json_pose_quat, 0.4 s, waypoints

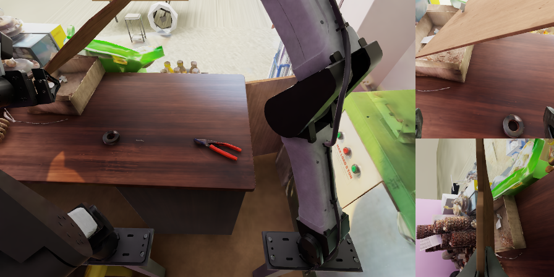R 432 104 425, 68 60 -42, -13 -46 -88, 4. L 271 397 259, 85 12 -51, 14 -99 1, 97. Camera -96 -8 543, 62 2 -79, 2 -100 -1
{"right": {"position": [0.432, 0.104, 0.425], "rotation": [0.458, -0.806, 0.241, -0.286], "gripper": 0.004}, "left": {"position": [0.271, 0.397, 0.259], "rotation": [0.033, -0.867, -0.063, -0.493], "gripper": 0.097}}

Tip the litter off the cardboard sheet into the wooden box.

{"right": {"position": [0.438, 0.106, 0.412], "rotation": [0.445, -0.814, 0.240, -0.287], "gripper": 0.000}, "left": {"gripper": 0.098}}
